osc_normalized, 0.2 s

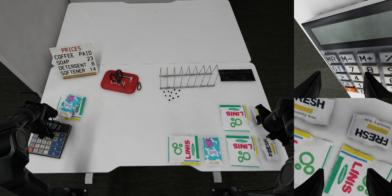R 258 -470 143, 7 -21 -98, -94 -33 0, 51. L 278 505 58, -8 42 -91, -48 -81 -33, 52. Camera 14 -7 861, 48 2 -88, 0 -100 -2

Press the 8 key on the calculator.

[0.000, 0.000, 0.000, 0.000, 0.000, 0.000, -0.04, 0.000, -0.007, -0.069, 0.000, 0.000, 0.000, -0.04]
